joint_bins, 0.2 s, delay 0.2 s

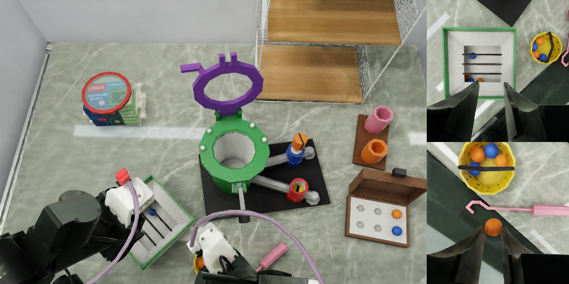R joints 84 82 59 -47 18 36, 60 -24 105, 35 29 -89, 71 -71 5, 21. L joints -44 41 52 -56 0 0, 143 170 204, 51 -49 -71, -68 -73 0, 31. Camera 6 -4 869, 43 5 -90, 5 -100 -3

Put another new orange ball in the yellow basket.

128 128 129 128 128 127 55 128 128 128 128 128 128 91
